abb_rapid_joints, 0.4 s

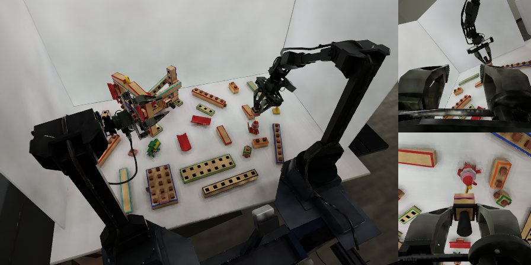R joints -13 6 30 19 54 70, 338 -301 154, 5 25 -97, -100 9 -3, 31. L joints 5 6 41 -92 90 -10, 317 100 332, 11 -99 2, -83 -11 -55, 43. Camera -220 190 828, 60 -24 -76, -38 -92 -1
T_ROB_R: MoveAbsJ [-13.3,5.9,30.3,19.1,54.3,69.9], vmax, fine, tool0;
T_ROB_R: g_MoveTo 30.6;
T_ROB_L: MoveAbsJ [4.5,5.6,41.4,-92.5,90.2,-10.0], vmax, fine, tool0;
T_ROB_L: g_MoveTo 43.2;

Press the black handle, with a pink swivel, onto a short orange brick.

T_ROB_R: MoveAbsJ [-19.8,3.0,51.6,26.7,37.3,61.3], vmax, fine, tool0;
T_ROB_R: g_MoveTo 0.0;
T_ROB_L: g_MoveTo 43.3;
